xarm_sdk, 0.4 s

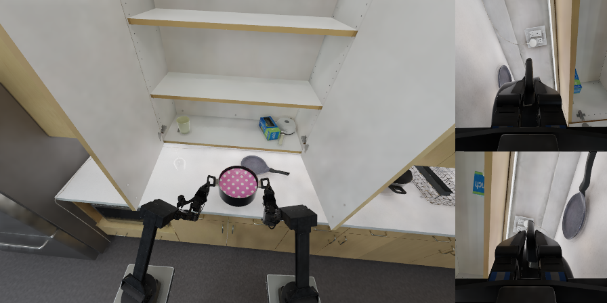R 526 -255 214, 99 -16 0, -3 -20 -98, 13. L 518 102 214, 97 -22 -3, -1 -19 98, 13. Camera -75 -11 1087, 71 1 -71, 4 -100 3
right.set_servo_cartesian([526.3, -254.6, 213.6, -90.2, -11.6, -99.1])
right.set_gripper_position(165)
left.set_servo_cartesian([517.5, 101.7, 213.5, 91.9, -11.1, 76.9])
left.set_gripper_position(165)

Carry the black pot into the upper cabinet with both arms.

right.set_servo_cartesian([516.3, -184.4, 310.8, -87.8, -11.6, -102.4])
right.set_gripper_position(0)
left.set_servo_cartesian([520.5, 169.2, 313.2, 88.8, -11.7, 73.9])
left.set_gripper_position(0)
